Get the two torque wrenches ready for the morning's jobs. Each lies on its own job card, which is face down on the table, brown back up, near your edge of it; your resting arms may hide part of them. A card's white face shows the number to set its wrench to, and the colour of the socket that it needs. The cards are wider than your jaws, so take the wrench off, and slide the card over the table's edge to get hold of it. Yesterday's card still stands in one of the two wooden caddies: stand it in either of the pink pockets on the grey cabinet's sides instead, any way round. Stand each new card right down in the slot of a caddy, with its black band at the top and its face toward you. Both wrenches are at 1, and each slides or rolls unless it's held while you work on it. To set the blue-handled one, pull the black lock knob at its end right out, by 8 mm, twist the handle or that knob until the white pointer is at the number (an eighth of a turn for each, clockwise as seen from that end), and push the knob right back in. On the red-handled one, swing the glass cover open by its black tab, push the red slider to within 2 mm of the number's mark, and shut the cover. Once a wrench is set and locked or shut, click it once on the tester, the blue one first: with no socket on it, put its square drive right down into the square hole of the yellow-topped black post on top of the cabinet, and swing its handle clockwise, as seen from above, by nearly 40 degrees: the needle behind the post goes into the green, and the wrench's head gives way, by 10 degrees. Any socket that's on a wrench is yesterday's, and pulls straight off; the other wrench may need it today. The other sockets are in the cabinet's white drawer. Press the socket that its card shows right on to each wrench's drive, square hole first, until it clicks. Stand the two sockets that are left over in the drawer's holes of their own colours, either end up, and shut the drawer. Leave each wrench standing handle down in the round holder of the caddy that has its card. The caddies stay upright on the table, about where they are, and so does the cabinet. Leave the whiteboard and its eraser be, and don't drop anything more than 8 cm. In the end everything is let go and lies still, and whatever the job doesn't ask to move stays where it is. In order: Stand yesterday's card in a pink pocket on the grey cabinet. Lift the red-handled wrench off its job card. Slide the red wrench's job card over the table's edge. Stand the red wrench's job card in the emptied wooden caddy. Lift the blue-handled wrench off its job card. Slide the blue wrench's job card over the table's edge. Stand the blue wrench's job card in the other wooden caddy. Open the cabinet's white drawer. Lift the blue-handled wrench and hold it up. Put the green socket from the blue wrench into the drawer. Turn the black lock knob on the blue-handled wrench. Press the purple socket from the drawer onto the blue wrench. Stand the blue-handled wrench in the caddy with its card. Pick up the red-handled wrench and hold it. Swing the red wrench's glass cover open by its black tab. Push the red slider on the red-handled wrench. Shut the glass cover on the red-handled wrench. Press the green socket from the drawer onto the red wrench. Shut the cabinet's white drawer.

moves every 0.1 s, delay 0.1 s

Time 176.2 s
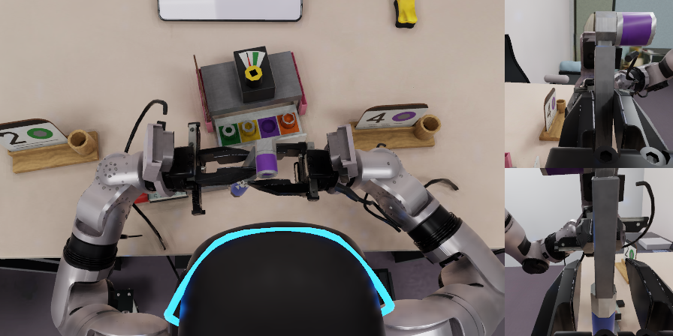C574 R503624284403477493492504600033e573631249 L501618282598481504504497400014e443640243

R498501499
R498501499501499500468
R498501499501499500468
R498501499500500499482
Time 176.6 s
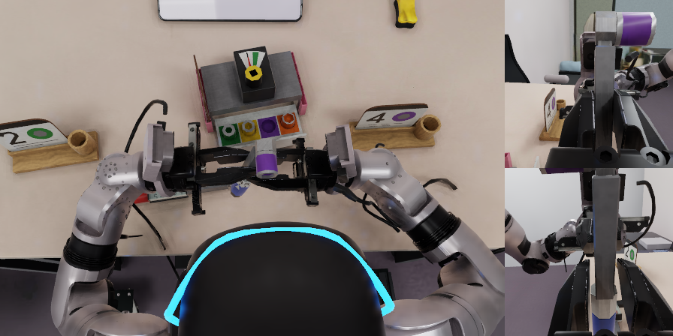C574 R503624284403477493492503600017e572631249 L501618282598481504504497400014e443640243

R499501499500500499487
R499501499500499500487
R499501499500499500487
hold
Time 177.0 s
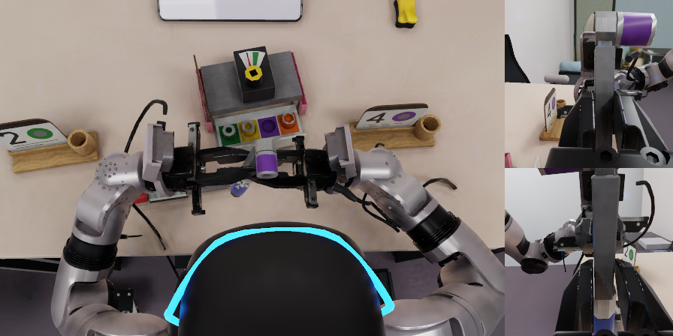C574 R503624284403477493492503600014e572631249 L501618282598481504504497400014e443640243

hold
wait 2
L500500500500500500526
L500500500500500500526
L500500500500500500520
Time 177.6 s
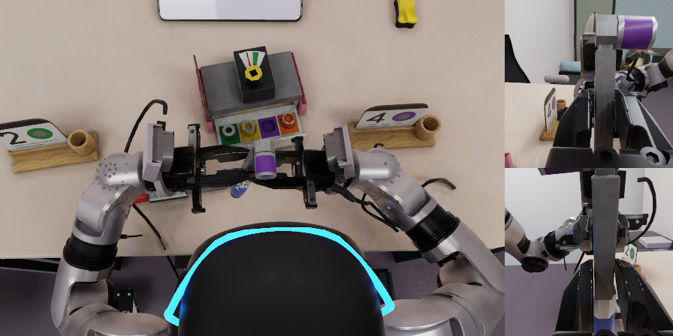C574 R503624284403478493492504600014e572631249 L501618282598481504504497400027e443640243

R501497501
R501497501
R501498501
R501498501
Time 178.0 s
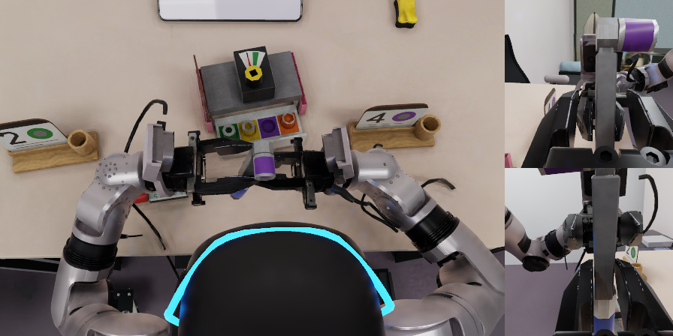C574 R502625284403478492491504600014e572631249 L501618282598481504504497400038e443640243

hold
hold
L488503500
L475505499
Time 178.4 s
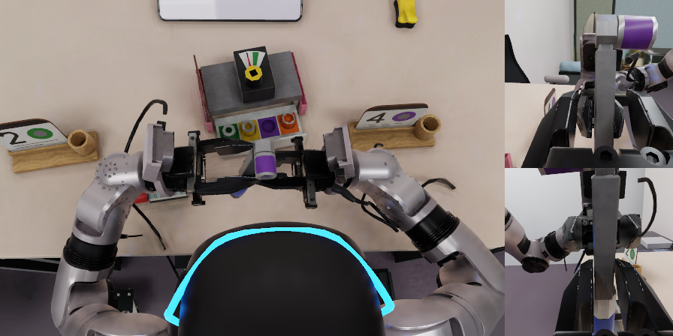C574 R503624284403477493492503600014e572631249 L500618282598481504503497400038e442640242

L466506500
L464504500
R510498515502511500490 L476502501
R520496531505521500490 L487500501
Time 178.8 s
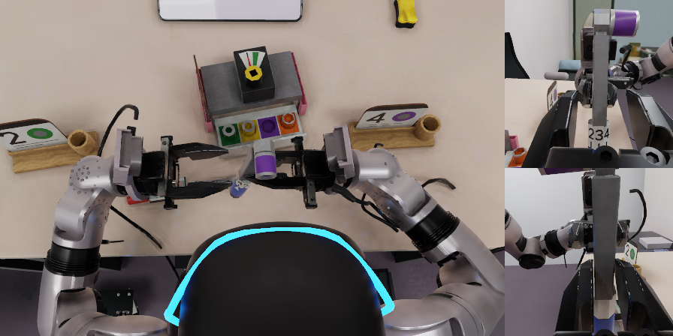C574 R503624285403477494493503600014e573631248 L490620281598481504503497400038e439639239

R533493545508532500490 L496499501
R541490551510537499490 L497500501
R551489552510540498490 L512504514491497497500
R556487550510541498490 L527507527483495495500
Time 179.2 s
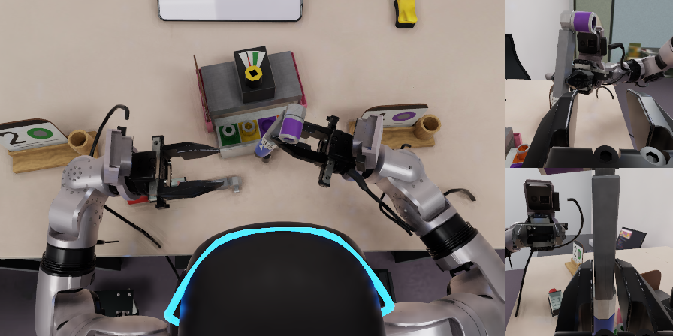C574 R514622298407477528530496595014e575630244 L489620282598480504504496400038e440639240

R562486545509541497490 L547513535477498496500
R566486541508541496490 L558518536474501500500
R572486534507541495490 L565523534476503506500
R576486528505541495490e504497487 L567527532478503512500
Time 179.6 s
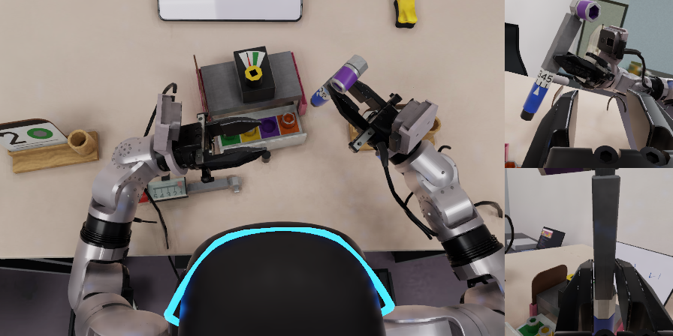C574 R535619313431475568571488569014e578628239 L505622294596476511505473404038e449641250

R579486519503540495490e505495484 L567528530482501519500
R581486513501540496490 L567529528485500523500
R578490503496538499490 L557527523491498525500
R577492497493537502490 L548526520495496525500
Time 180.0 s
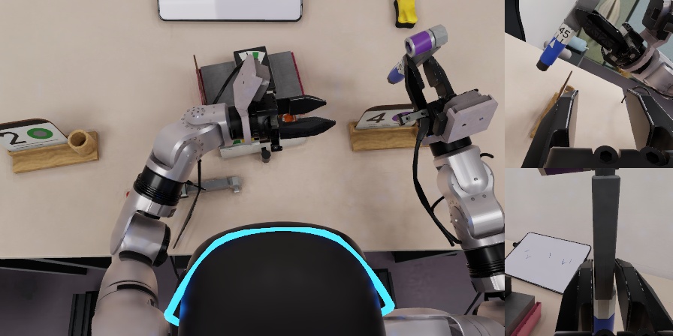C574 R561616319470477593595484527014e579626234 L529627304599497512510456411038e462636265

R562501491490529507490 L536522516498495523500
R549508488488523511490 L530518513500495520500
R531513488488515512490 L517512507501497513500
R519514489489511511490 L506507504501498507500
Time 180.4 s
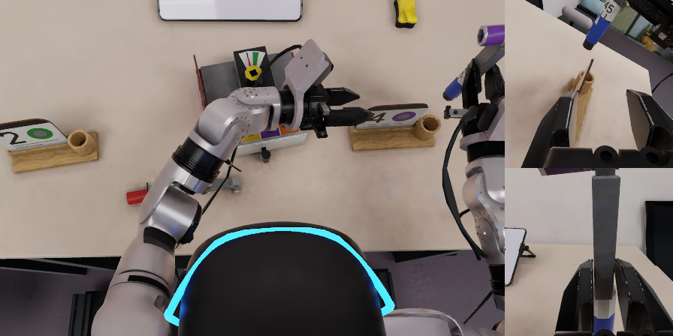C574 R580618316504490599600494495014e581622228 L542633309596521516524457413038e473629272

R505514493493506507490 L502502500
R496513495496503503490 L502499499
R490513497 L502498499
R486515498 L502498498
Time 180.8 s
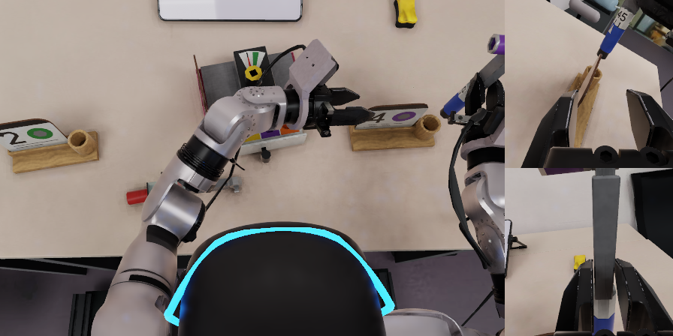C574 R582623313512500599599504488014e581622227 L542635310595525518527458413038e474628272

R491509499 L502498499
R495502500 L502498499
hold
hold
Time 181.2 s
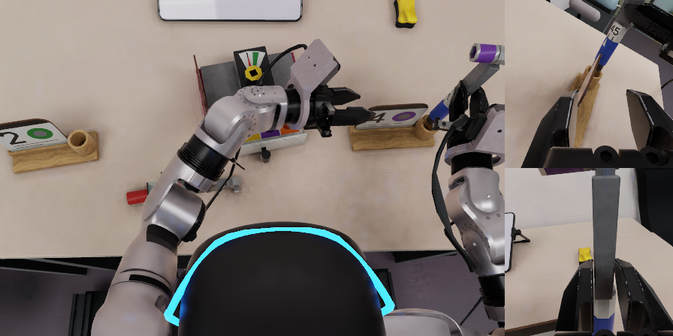C574 R578626313512501599599504488014e580624226 L542634310595525518527459413038e474628272

hold
hold
hold
hold
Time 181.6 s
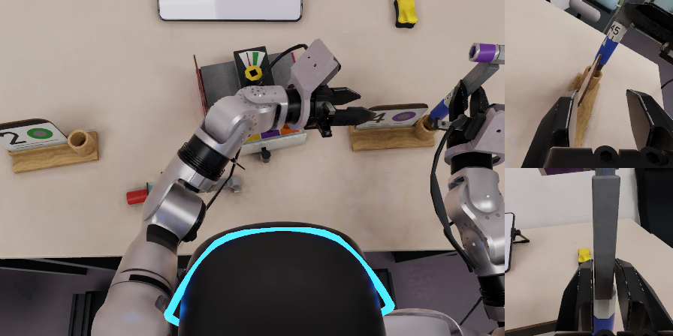C574 R578626313512500599599503488014e580624227 L542634310595525518527459413038e474628272

hold
hold
hold
R502506500499501500490
R503511500498501500490
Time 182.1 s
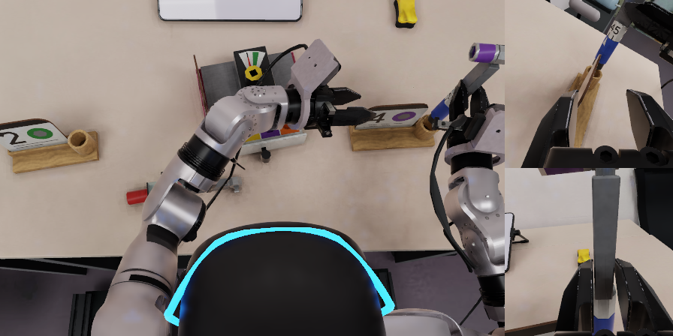C574 R578626313512500599599502488014e580625226 L542634310595525518527459413038e474628272

R503510500
R503505500
R501502500
hold
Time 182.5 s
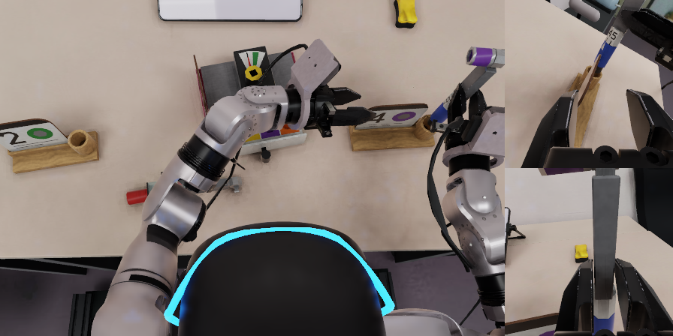C574 R579628313513502599599502487014e580625226 L542634310595525518527459413038e474628272

hold
R501503501
R501504501
R500504501
R500504500
R500504500
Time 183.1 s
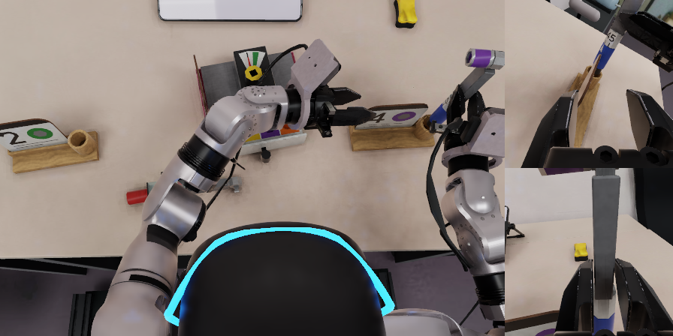C574 R579629313514502599599502486014e580626226 L542634310595525518527459413038e474628272

R500504500
R500505500
R500506500
R500507501
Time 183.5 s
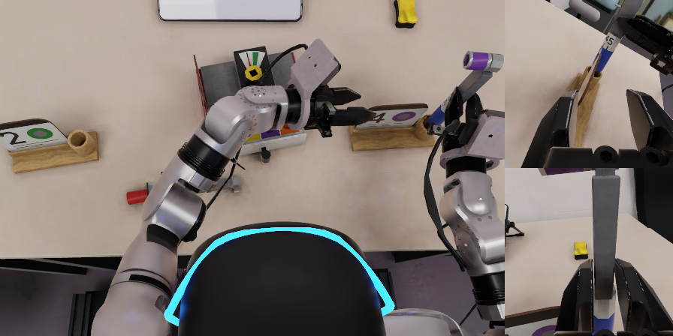C574 R579631313514502599599502486014e579627226 L542634310595526518527459413038e474628272

R499508501
R499507501
R499507500
R500507500
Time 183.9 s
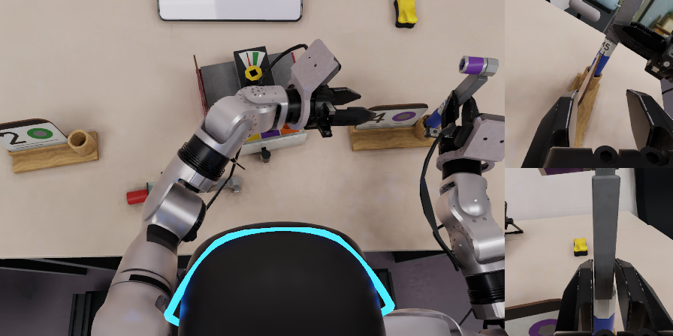C574 R579634313514502599599502486014e578628226 L542634310595526518527459413038e474628272

R500507500
R500509500
R499508501
R499507501
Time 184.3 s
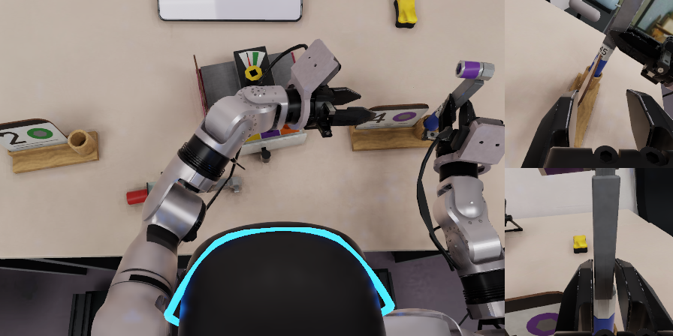C574 R579636313514502599599502486014e577629226 L542634310595526518527459413038e474628272

R499507500
R499508500
R499507500
R499505501
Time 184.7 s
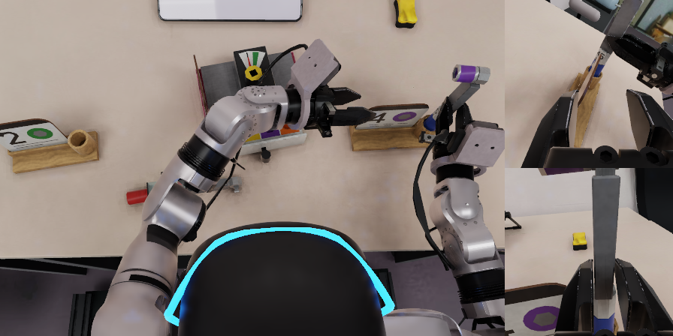C574 R579638313514501599599502486014e576630226 L542634310595526518527459413038e474628272

R499505500
R499505500
R499504500
R499505500
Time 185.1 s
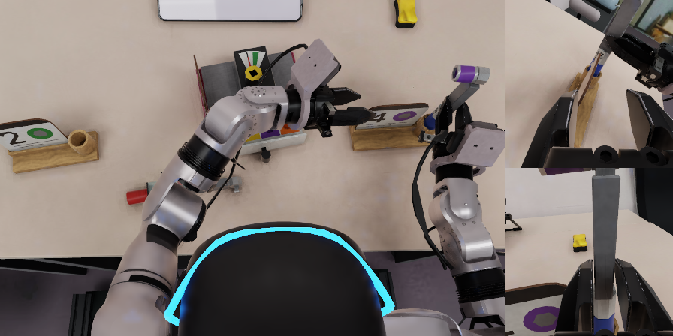C574 R579638313514500599599502486014e576631226 L542634310595526518527459413038e474628272

R499505500
R499504499
R499504499
R499504499
R499504499
R499503499
R499503499
R499503499
R500500500500500500490
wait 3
R500500500500500500527 L491504498505503507509
R500501500500500500527 L482510495509506515509
R501497500501500500521 L471515491514509523505
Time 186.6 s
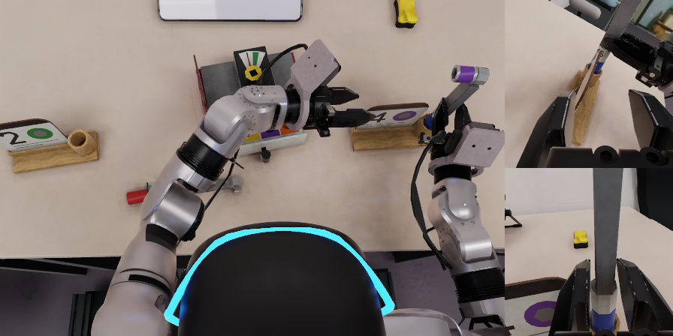C574 R579640313513503599599502487027e576631226 L541635310594529517527463411044e472627273

R502491501503501500505 L466519488515510528500
R500492489 L460522485515512530500
R497494477 L456523482514514531500
R494494469 L448525480512514530500
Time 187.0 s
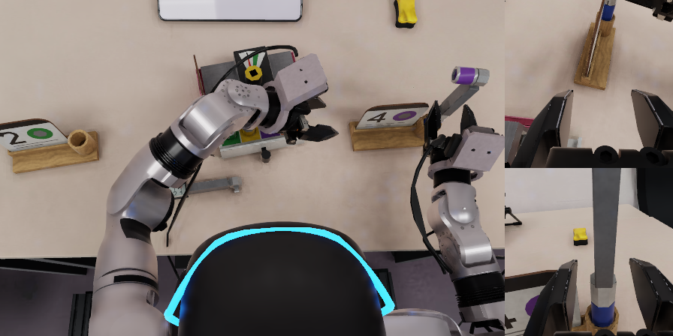C574 R579641310514503599599502486040e576630224 L527640306582556513523489403047e463622274

R492491469503499499500 L445524477510515530500
R494491481503499499500 L442523475505513529500
R496491493503499499500 L441521474501511528500
R498494500 L441519475496504526500
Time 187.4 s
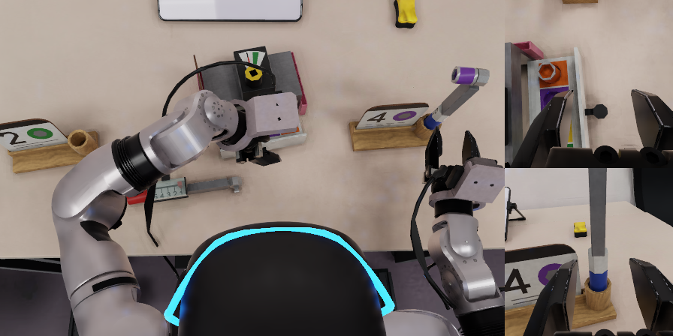C574 R577640300514503599599502486040e575628215 L507647299558581508507505400047e451615272

R499497500 L442516476494499524500
L450513482494493521500
L456510487495490519500
L463508492496489516500
